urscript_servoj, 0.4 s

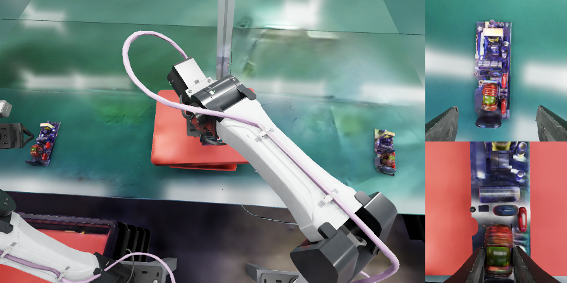R joints 39 112 108 -66 14 31, 376 24 208, 41 3 -91, 9 -100 0, 22. L joints 52 125 108 -52 17 40, 351 596 124, 43 8 -90, 15 -99 -2, 64. Camera 91 0 696, 44 2 -90, 5 -100 0
servoj([0.6801, 1.9549, 1.8869, -1.1439, 0.2366, 0.5492]) # right
rq_move(191) # right
servoj([0.9042, 2.1881, 1.8839, -0.9141, 0.2913, 0.7026]) # left
rq_move(73) # left

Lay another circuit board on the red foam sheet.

rq_move(232) # right
servoj([0.9237, 2.2309, 1.9103, -0.9647, 0.2945, 0.7411]) # left
rq_move(71) # left
